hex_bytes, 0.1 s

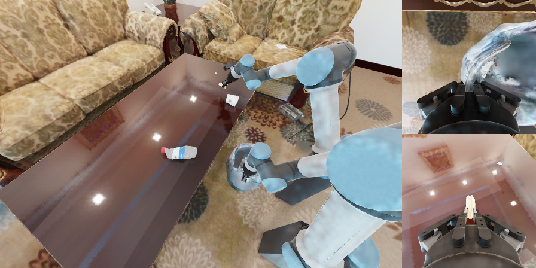R 185 708 998, -33 86 38, 78 2 63, 14. L 255 844 338, -1 100 0, 51 0 86, 6. Camera 1297, 1 80 60, 100 -1 0

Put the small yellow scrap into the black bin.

7526F577F8157BD83AFFF800800800800800800FFF
